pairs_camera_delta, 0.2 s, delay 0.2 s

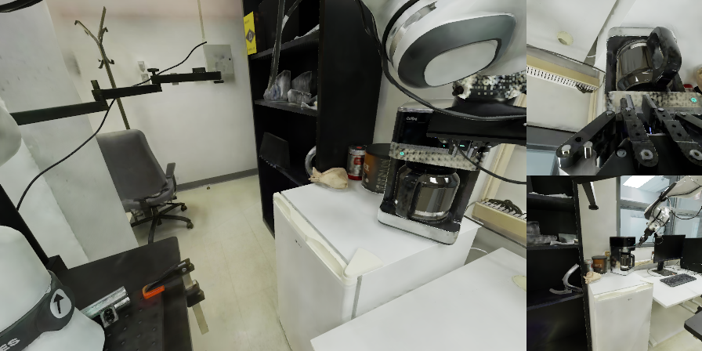R 424 -53 464, 42 54 73, -77 -22 60, 18. Camera 468, -7 -91 -42

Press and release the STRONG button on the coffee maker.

position x=+20 y=+4 z=+28 rotation rx=+0.0 ry=+0.1 rz=-0.2 grip=-18
